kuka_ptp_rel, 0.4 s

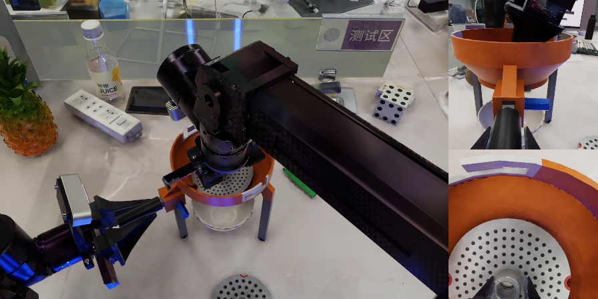R joints 38 125 124 -69 12 7, 415 -26 156, 37 3 -93, 46 -88 15, 20. L joints -12 114 31 87 50 -1, 362 85 126, 46 -88 4, -89 -47 -1, 20. Camera 71 -26 604, 65 -1 -76, -1 -100 0

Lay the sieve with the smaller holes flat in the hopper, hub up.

R: PTP_REL {A1 -2.55, A2 -1.44, A3 -3.26, A4 2.80, A5 -6.43, A6 -0.23}
R: GRIP(0.0)
L: GRIP(0.0)
